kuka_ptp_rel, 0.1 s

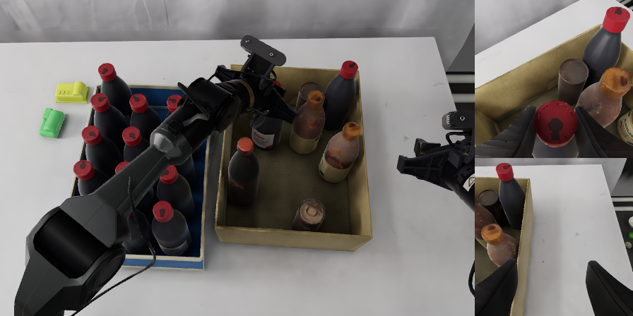R joints -3 59 -57 0 45 0, 298 -317 303, 76 -5 -64, -7 -100 0, 53. L joints -37 122 -112 -4 36 2, 470 -80 223, 59 -47 -65, -63 -78 -1, 30. Camera -3 0 865, 46 -2 -89, -2 -100 1

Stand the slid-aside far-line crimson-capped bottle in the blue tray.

R: GRIP(54.5)
L: PTP_REL {A1 -0.01, A2 -0.01, A3 -0.01, A4 0.02, A5 0.09, A6 -0.03}
L: GRIP(0.0)
